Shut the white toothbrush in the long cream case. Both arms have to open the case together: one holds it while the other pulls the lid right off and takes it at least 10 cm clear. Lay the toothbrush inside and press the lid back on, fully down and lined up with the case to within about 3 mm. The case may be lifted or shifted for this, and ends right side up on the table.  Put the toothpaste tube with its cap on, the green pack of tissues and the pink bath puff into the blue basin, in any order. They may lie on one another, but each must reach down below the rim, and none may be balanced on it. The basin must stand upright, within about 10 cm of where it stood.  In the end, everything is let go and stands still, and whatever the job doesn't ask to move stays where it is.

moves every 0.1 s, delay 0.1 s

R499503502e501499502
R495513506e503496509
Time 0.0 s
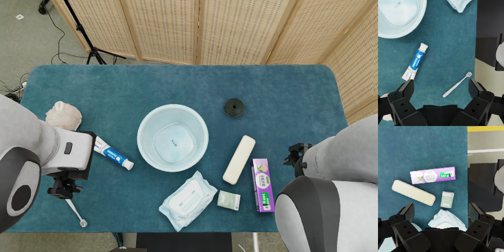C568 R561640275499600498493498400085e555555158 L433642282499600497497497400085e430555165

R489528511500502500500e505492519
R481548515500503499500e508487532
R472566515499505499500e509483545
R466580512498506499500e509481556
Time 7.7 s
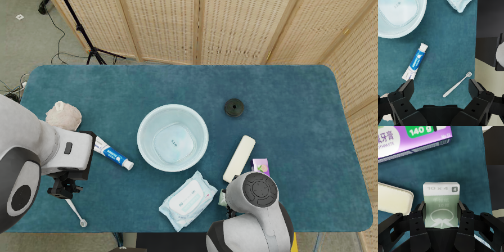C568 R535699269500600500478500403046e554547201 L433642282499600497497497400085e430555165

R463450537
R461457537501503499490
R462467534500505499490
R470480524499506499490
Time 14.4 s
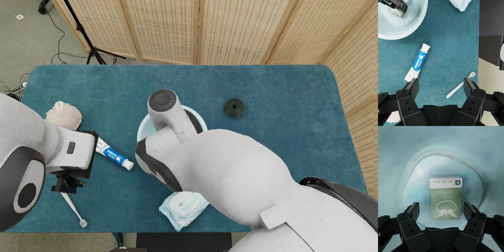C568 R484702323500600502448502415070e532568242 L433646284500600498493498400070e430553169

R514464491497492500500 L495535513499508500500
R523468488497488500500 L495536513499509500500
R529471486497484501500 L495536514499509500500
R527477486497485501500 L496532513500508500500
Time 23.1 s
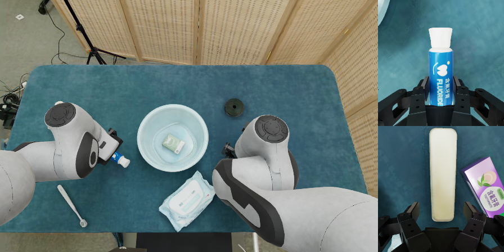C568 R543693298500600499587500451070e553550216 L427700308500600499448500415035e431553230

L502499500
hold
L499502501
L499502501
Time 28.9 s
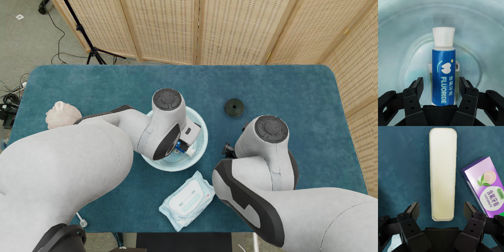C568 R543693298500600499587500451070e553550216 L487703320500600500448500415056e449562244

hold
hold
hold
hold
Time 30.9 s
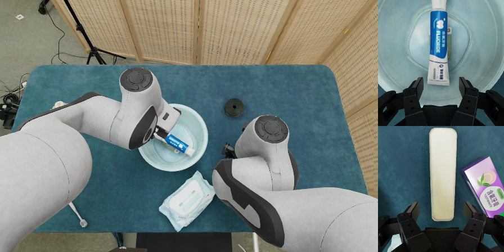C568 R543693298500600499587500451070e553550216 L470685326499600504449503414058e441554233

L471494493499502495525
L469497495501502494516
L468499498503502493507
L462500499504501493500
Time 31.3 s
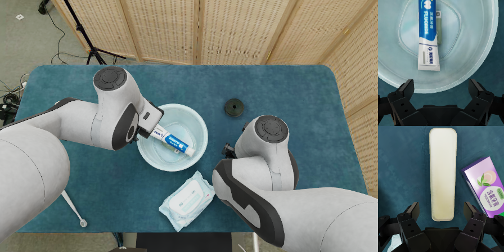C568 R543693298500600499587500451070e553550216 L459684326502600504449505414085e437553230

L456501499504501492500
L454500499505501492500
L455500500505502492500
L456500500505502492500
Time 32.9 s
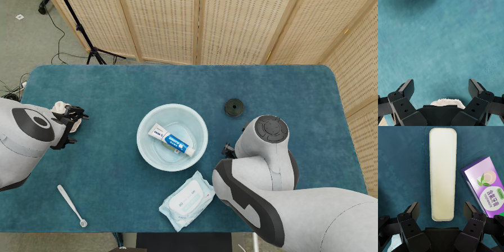C568 R543693298500600499587500451070e553550216 L402687327524594524453533418085e423553231

L458504515506503490500
L458505516507503490500
L458505517507503490500
L458505517507503490500
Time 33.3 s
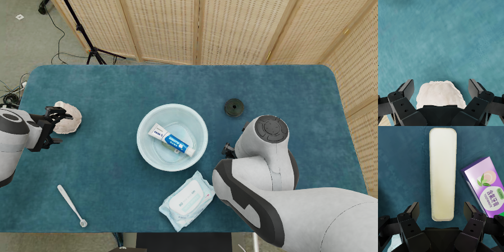C568 R543693298500600499587500451070e553550216 L388688327530591528455539420085e417556235

L458506517507503490500
L461507518508503490500
L466508518507502491500
L473509518507502492500
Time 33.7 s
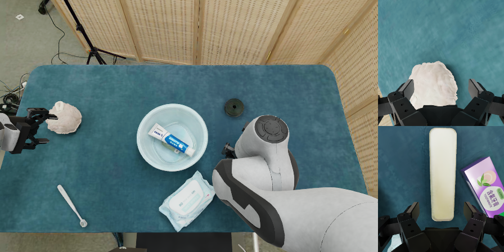C568 R543693298500600499587500451070e553550216 L375690328535588531457545422085e411559239

L484506517506502493500
L488505517506503494500
L490504516506503494500
L490503515506503494500
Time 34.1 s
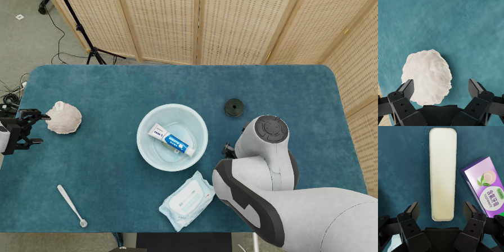C568 R543693298500600499587500451070e553550216 L368693329538586533459548423085e406563242

L491502514506502494500e480511504
L491502513505502495500e480511503
L492502513505502495500
L492502512505503495500
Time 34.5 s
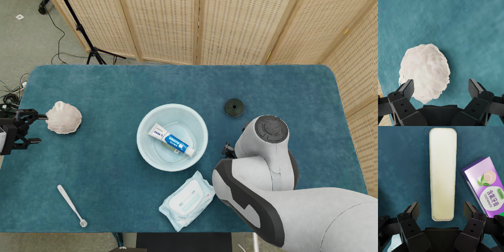C568 R543693298500600499587500451070e553550216 L365694329539585535460550423085e403565243

L493502512505503495500
L497500512504503496500
L500499512504503496500
L502498512504503496500
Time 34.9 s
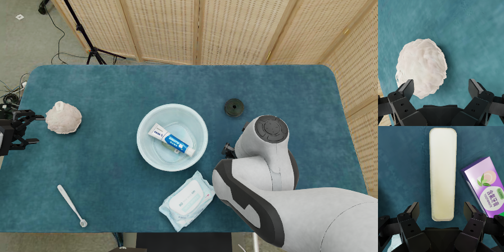C568 R543693298500600499587500451070e553550216 L362696330540584536461551424085e400566243

L503497511504503496500
L503497510504503496500
L503497510504503496500
L501498509504502497500
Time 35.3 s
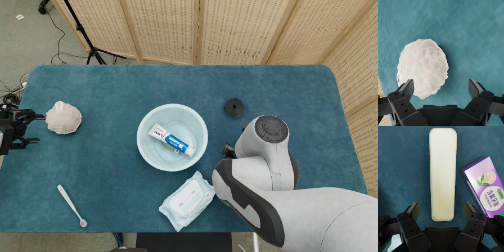C568 R543693298500600499587500451070e553550216 L363695330541584536460552424085e400567243

L500499507503501498500
L500500505
L501500503
hold
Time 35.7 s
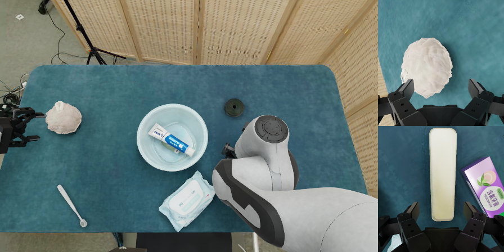C568 R543693298500600499587500451070e553550216 L362695332544582537460555427085e398568244

hold
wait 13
L509507505
L518515512
L524522518
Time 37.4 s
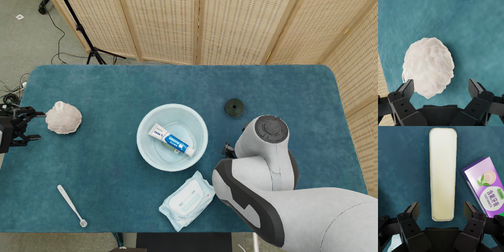C568 R543693298500600499587500451070e553550216 L363695333544581538461556427085e398568244

L525528522
L522529524
L517526525e492518516
L514519528e491517514
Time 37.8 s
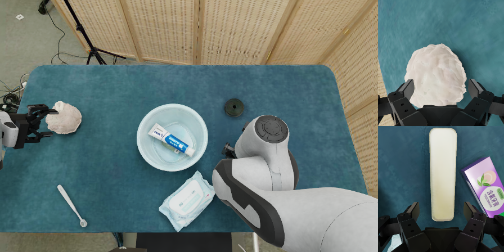C568 R543693298500600499587500451070e553550216 L372700338545581538460556427085e400570248

L512513530
L511510530
L511509531
L512509531
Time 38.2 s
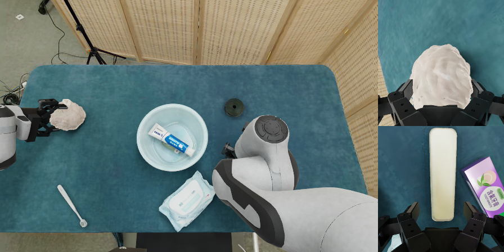C568 R543693298500600499587500451070e553550216 L377702345545581538460556428085e399572250

L513510533
L509510525
L504510517
L498510510498499501460e491511505
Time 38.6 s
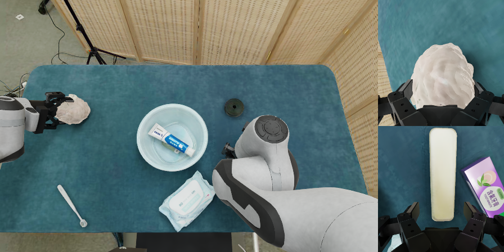C568 R543693298500600499587500451070e553550216 L382702352545581539461557428085e400574253

L495509507498499501460e489509503
L495508506498499501460
L495508505498499501460
L496497505499500501460
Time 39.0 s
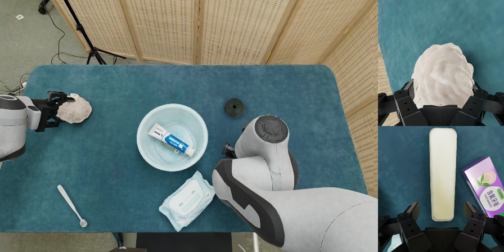C568 R543693298500600499587500451070e553550216 L382702353545581538461556427074e399575253

L497485504499500501460
L498474502
L500464500
L502467498
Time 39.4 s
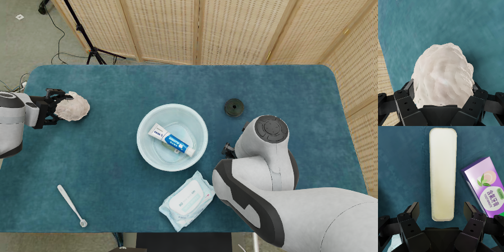C568 R543693298500600499587500451070e553550216 L380700355543582538460555426074e399575253

L505474495
L506483492
L507490491
L507493490
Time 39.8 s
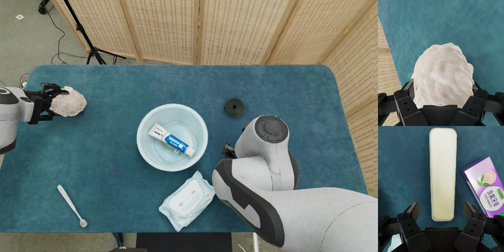C568 R543693298500600499587500451070e553550216 L379695357542582539460555427074e400573251

L507493490
L505493490
L503493492
L501495494
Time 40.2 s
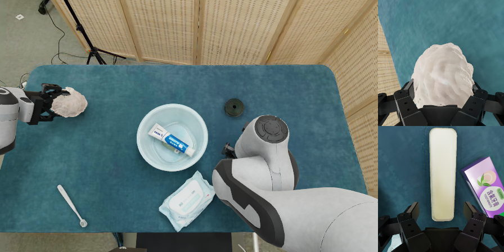C568 R543693298500600499587500451070e553550216 L381694356544582538460555427074e400572251

L500497497
hold
hold
L500502501
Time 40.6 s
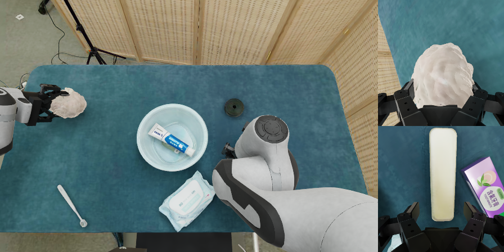C568 R543693298500600499587500451070e553550216 L381692354544582537460555426073e401571249

L500502501
L500502502
L500502502
L500502502
L500502502
L500502502
L500502502
L500502502
L499502502
L499502502
L499501502
L499500502
L498500502
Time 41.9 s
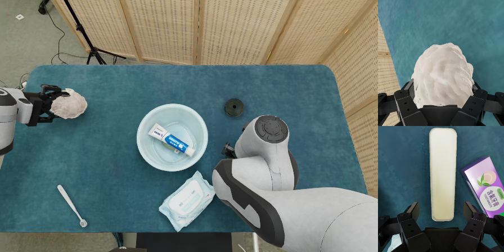C568 R543693298500600499587500451070e553550216 L381693354544582537460555426073e402571249

L498500502
L517487497
L537474491
L555461484
L566452477
L569448471
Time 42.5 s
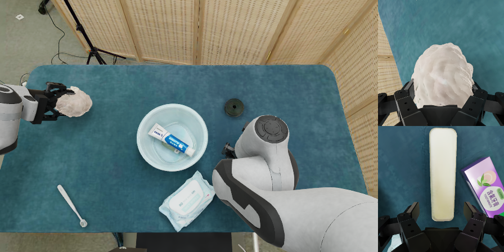C568 R543693298500600499587500451070e553550216 L390688354545582536459555427073e405567247

L568449466
L560459466501497501490
L553469467501497501490
L540480471500497501490
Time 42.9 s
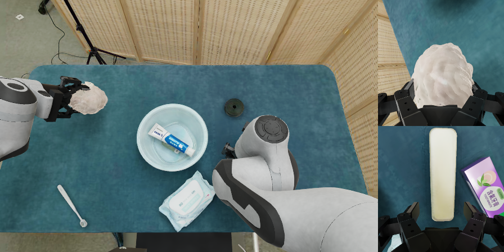C568 R543693298500600499587500451070e553550216 L410675350546581536459555427073e416558238

L538488474500497501490
L540493477500497501490
L530496482
L533497482
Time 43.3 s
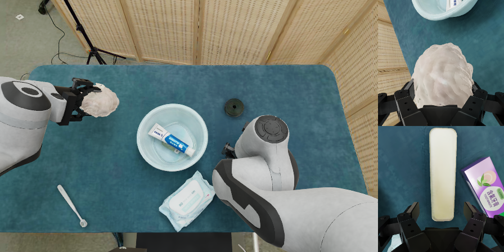C568 R543693298500600499587500451070e553550216 L422671346545581536459555427073e422554232

L536498482
L542498482
L546498481
L548497480
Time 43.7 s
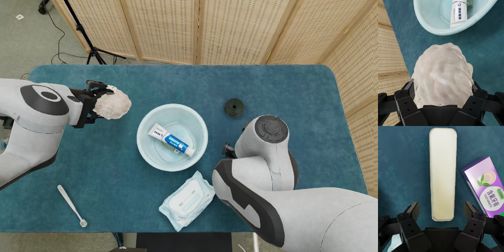C568 R543693298500600499587500451070e553550216 L433671344546581536460555427073e425553230

L546497480
L545497480
L543498480501498502490
L543498480501498502490
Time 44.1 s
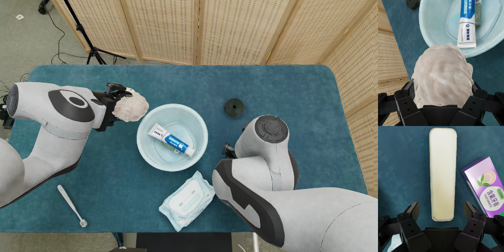C568 R543693298500600499587500451070e553550216 L449671341546581536460555427073e430552228

L542499480500497502490
L542499480500497501490
L541499480500497501490
L541499481
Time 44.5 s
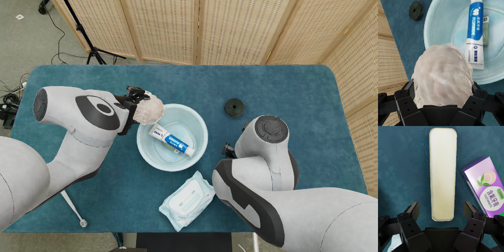C568 R543693298500600499587500451070e553550216 L464671338546581536460555427073e434551226

L540499481501498502490
L540500482501498502490
L538502482501497502490
L533511484500497502490
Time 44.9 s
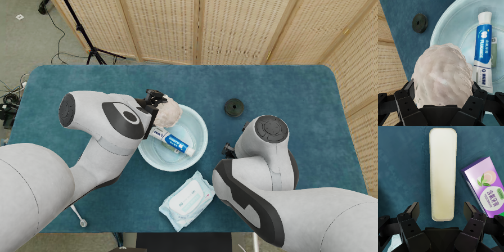C568 R543693298500600499587500451070e553550216 L479670335546581537459556427073e437551226

L528520485
L519531487
L512536491
L507532495
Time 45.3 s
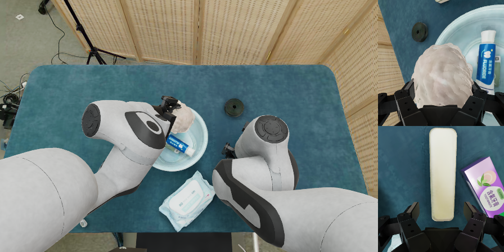C568 R543693298500600499587500451070e553550216 L488674331545581537460555426073e439552228

L504528499
L502524501
L502520501
L501517501
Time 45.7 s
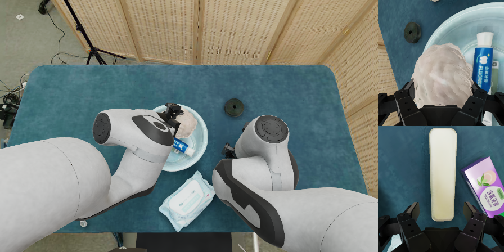C568 R543693298500600499587500451070e553550216 L490682330545582537461554426073e439555235

L501515500
L500513500
L499512500
L499512499
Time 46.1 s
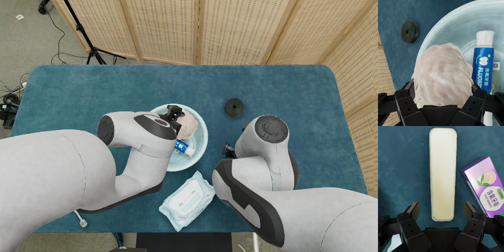C568 R543693298500600499587500451070e553550216 L491686331545582537461555426073e438557239

L498511499
L498508498501500501514
L498505498501500501513e504502502
L498503498501500502513e504501500
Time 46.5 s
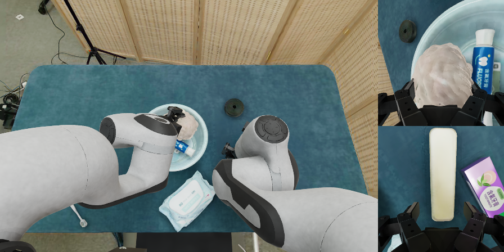C568 R543693298500600499587500451070e553550216 L491689331545581537461555426076e438559242

L498502499501500502506
L498501498
L496501498
L496501499
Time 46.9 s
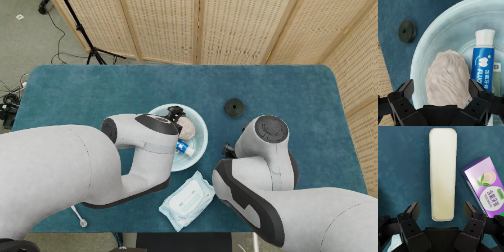C568 R543693298500600499587500451070e553550216 L491689331545581537461555426085e439559242

L497501499
hold
hold
hold
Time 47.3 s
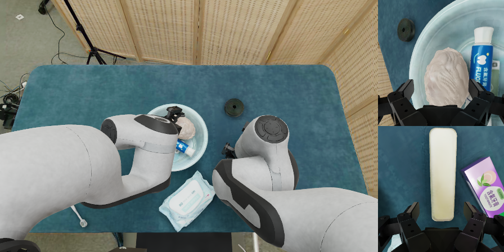C568 R543693298500600499587500451070e553550216 L491689331544582538460555427085e439559242

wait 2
R500513500 L495490495
R501526500 L490481490
R502535499 L483469485
R502540499 L477459479
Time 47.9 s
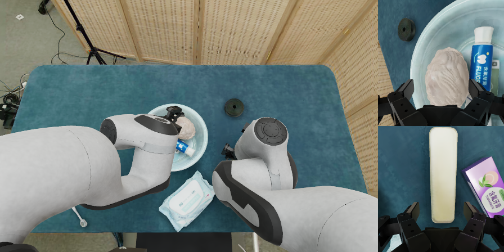C568 R543696298500600500587500451070e553551218 L490688331543582538460555427085e439558240

R502532500 L480463478
R501528501 L474464474497501497500
R501525502 L470466472495501496500
R501518503 L473474475494501496500
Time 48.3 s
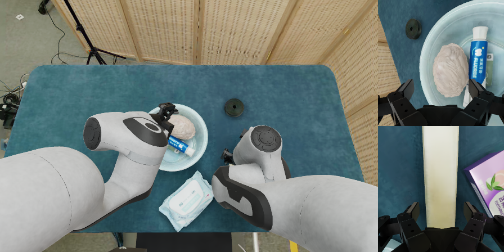C568 R543706296500600500587500451070e553554226 L485677328544581539461556427085e439552228

R500512504 L466480478492500494500
R500507505 L462487480489500491500
R500503506 L456493483486500489500
R500501506 L451497486485500487500
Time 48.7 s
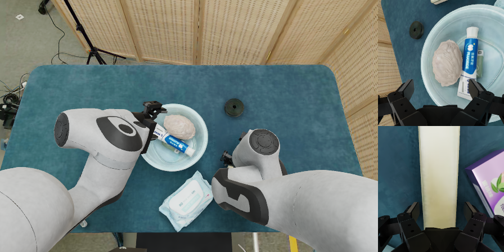C568 R543709296500600499587500451070e552555230 L475671326549580535465555424085e438549218

R500501506500500500460 L451500487484500486500
R500501505500500500460 L453501488483500486500
R500502504500500500460 L456500491483501485500
R500502503500500500460 L458500495483501485500
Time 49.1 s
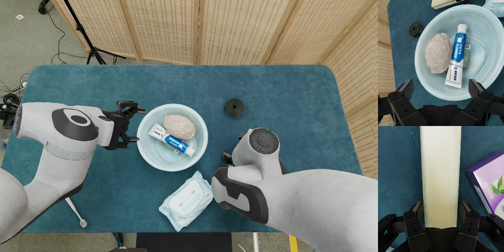C568 R543709297500600500587500451054e552555230 L460670323560576526473550418085e433549218

R500502501500500500460 L458502497482501485500
R500502500500500500460 L459504498482501485500
R501502500500500500460 L471505498485501489500
R501493500 L484505498489502493500
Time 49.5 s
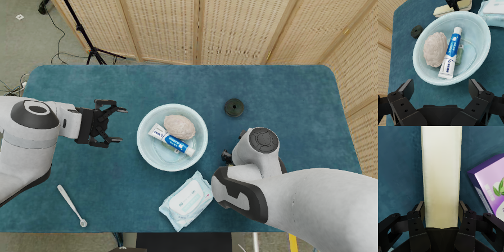C568 R543709297500600500587500451051e552556230 L446669323570569517480543412085e427550223

R501485500 L496504497492502496500
R501479499 L503502495494502498500
R501479498 L504501493494502499500
R501476497 L503500492494502499500
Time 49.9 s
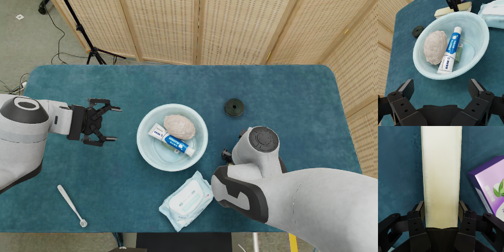C568 R543708298500600501587501451051e552555230 L443670324573567515482541411085e424552227

R501475496 L503500492495502499500
R501476495 L502500494496502499500
R501476495 L501501496497501499500
R501477494 L500501498
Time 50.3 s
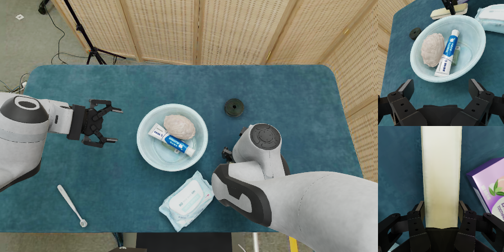C568 R543705299500600501587501451051e553554227 L444670323573567512481537409085e423552227

R501478494
R501478493
R500481493
R500484493
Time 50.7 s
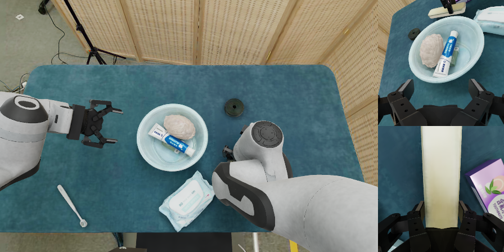C568 R543701299500600501587500451051e553553224 L444670322574567511481536409085e423552227

R500487492
R500489492
R500489492
R500490493
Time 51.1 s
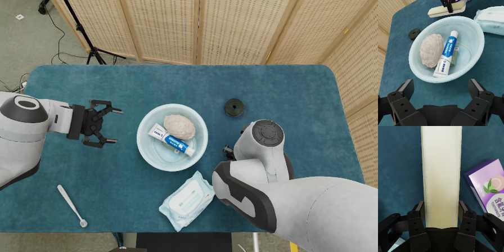C568 R543700299500600500587500451051e553552222 L444670322574566511481536409085e423552227

R500492494
R500495495
R499499497
hold
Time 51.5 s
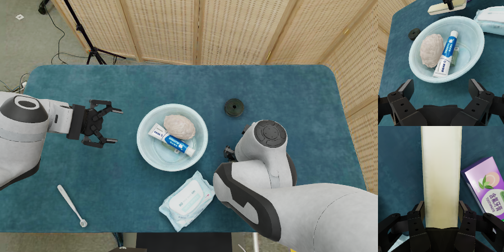C568 R544697297500600500587500451051e553551219 L444670322574566511481536409085e423552227

R499502500
R499502502
R499502502
R500502502
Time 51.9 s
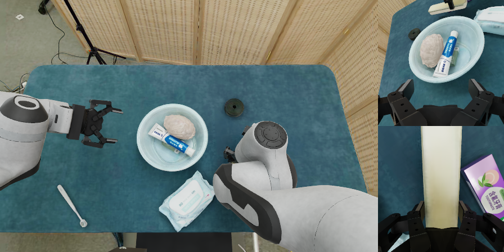C568 R543697297500600500587500451051e553551218 L444670322574566511481536409085e423552227

R500502502
R500502502
R500502502
R500502502
R500502502
